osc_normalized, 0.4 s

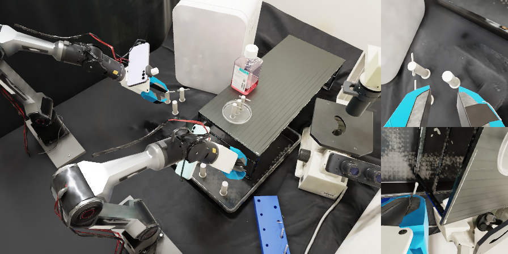R 324 -353 125, 60 -19 -77, 79 25 56, 2. L 369 55 111, 60 -30 -74, -68 -67 -29, 30. Camera -108 -562 904, 44 44 -79, 71 -71 0

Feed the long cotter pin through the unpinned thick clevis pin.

[-0.024, 0.286, 0.017, 0.128, -0.130, 0.025, 1.00, -0.023, 0.000, 0.009, 0.058, -0.138, -0.142, 0.55]
